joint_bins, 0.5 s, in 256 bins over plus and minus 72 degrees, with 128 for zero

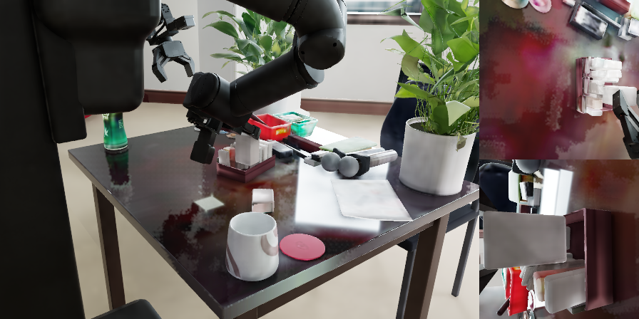R joints -69 -30 132 -120 106 28 78, 334 -14 125, 81 24 -54, -28 96 1, 50. L joints 42 76 30 -143 26 50 -50, 288 272 213, 11 -41 -90, -96 -28 1, 106. Camera -310 -865 475, 54 75 -37, 81 -59 0

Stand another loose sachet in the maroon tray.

132 130 127 137 127 130 123 104 128 128 128 128 128 128 128 255
